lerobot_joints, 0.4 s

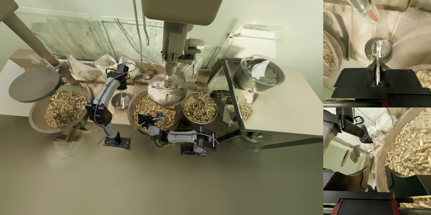R joints 85 94 51 37 56 59, 168 118 228, 88 47 -5, 23 -53 -82, 49. L joints -7 102 102 -65 -25 -15, 390 334 216, 43 37 -82, 29 -92 -27, 6. Camera -119 -14 939, 46 0 -89, 9 -99 5
{"right_j1.pos": 84.5, "right_j2.pos": 94.1, "right_j3.pos": 51.4, "right_j4.pos": 37.2, "right_j5.pos": 55.9, "right_j6.pos": 59.4, "right_grip.pos": 57, "left_j1.pos": -6.9, "left_j2.pos": 101.7, "left_j3.pos": 101.9, "left_j4.pos": -65.3, "left_j5.pos": -24.8, "left_j6.pos": -14.7, "left_grip.pos": 7}

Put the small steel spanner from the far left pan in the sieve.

{"right_j1.pos": 84.5, "right_j2.pos": 94.1, "right_j3.pos": 51.4, "right_j4.pos": 37.2, "right_j5.pos": 55.9, "right_j6.pos": 59.4, "right_grip.pos": 57, "left_j1.pos": -6.0, "left_j2.pos": 107.8, "left_j3.pos": 94.7, "left_j4.pos": -50.1, "left_j5.pos": -38.6, "left_j6.pos": -12.4, "left_grip.pos": 0}
